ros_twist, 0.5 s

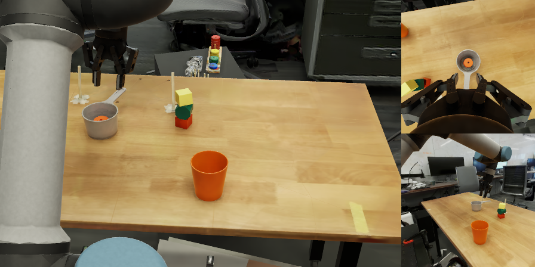R 669 204 113, -32 6 -95, 16 99 1, 48. Camera -432 -143 757, 81 9 -58, 11 -99 0

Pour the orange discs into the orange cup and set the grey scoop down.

twist: {linear: {x: 0.015, y: -0.004, z: -0.005}, angular: {x: 0.02, y: 0.11, z: -0.03}}
gripper: {position: 0.048}
